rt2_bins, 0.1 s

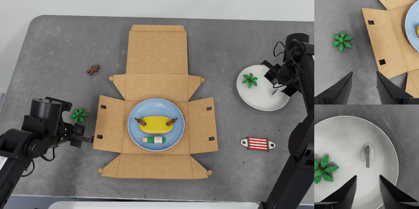R 450 -425 84, 17 -19 -97, -75 -66 -1, 30. L 266 235 151, 47 -13 -87, -27 -96 0, 31. Camera -1 -2 848, 45 0 -89, 0 -100 0

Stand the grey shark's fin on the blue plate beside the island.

0 131 124 121 129 128 127 167 128 128 128 128 128 128 163
